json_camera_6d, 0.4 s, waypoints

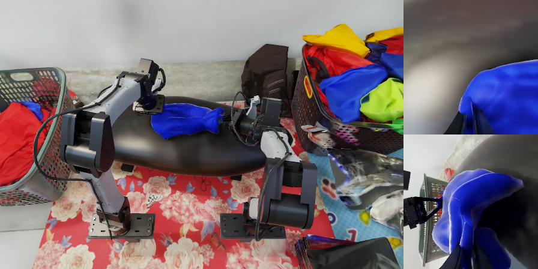R 72 -50 863, -76 -23 61, 46 49 74, 9. L -179 -89 934, 3 23 97, 99 9 -5, 7. Camera 1046, 0 -54 -84
{"right": {"position": [0.072, -0.050, 0.863], "rotation": [0.470, -0.842, 0.265, 0.456, 0.489, 0.744], "gripper": 0.009}, "left": {"position": [-0.179, -0.089, 0.934], "rotation": [0.100, -0.969, 0.224, 0.995, 0.091, -0.051], "gripper": 0.007}}

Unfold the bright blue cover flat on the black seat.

{"right": {"position": [0.066, -0.039, 0.863], "rotation": [0.392, -0.701, 0.596, 0.423, 0.713, 0.559], "gripper": 0.000}, "left": {"position": [-0.188, -0.090, 0.936], "rotation": [0.108, -0.968, 0.226, 0.994, 0.099, -0.052], "gripper": 0.000}}
